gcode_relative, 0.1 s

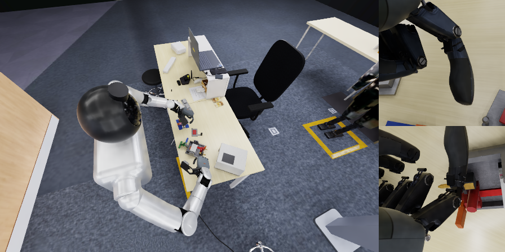R 322 -159 71, -31 13 -94, 40 92 0, 38, tips 22 90 51, 6 152 133, -22 87 78, -43 102 82, -63 120 75. L 395 182 112, -17 -28 -95, -98 18 12, 36, tips 20 -59 61, 15 -141 138, -18 -101 59, -38 -117 63, -56 -130 67. Camera 177 -462 1081, 19 52 -83, 94 -34 0

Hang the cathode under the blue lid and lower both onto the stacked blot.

T1 G91 G1 X0.0 Y0.0 Z0.0 A0.0 B0.0 C0.0 S39.6
T2 G91 G1 X4.9 Y-1.3 Z0.9 A0.3 B-2.5 C2.8 S43.7
